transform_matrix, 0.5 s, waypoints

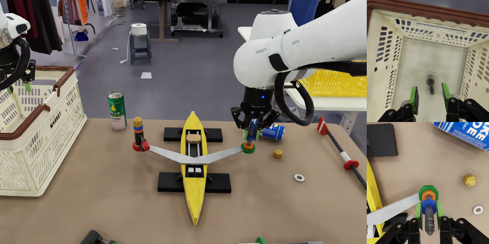R 570 -201 98, 1 0 -100, 1 -100 0, 27. L 642 489 198, 31 10 -95, 29 -96 -1, 43. Camera -93 -8 585, 83 1 -56, 2 -100 2
right matrix: 1.000 0.010 0.012 0.570 0.010 -1.000 0.003 -0.201 0.012 -0.003 -1.000 0.098; gripper: 0.027
left matrix: 0.905 0.291 0.310 0.642 0.273 -0.957 0.100 0.489 0.325 -0.006 -0.946 0.198; gripper: 0.043

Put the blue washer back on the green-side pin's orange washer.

right matrix: 1.000 0.010 0.013 0.571 0.010 -1.000 0.002 -0.201 0.013 -0.002 -1.000 0.093; gripper: 0.004
left matrix: 0.905 0.290 0.310 0.642 0.273 -0.957 0.100 0.489 0.325 -0.006 -0.946 0.198; gripper: 0.042
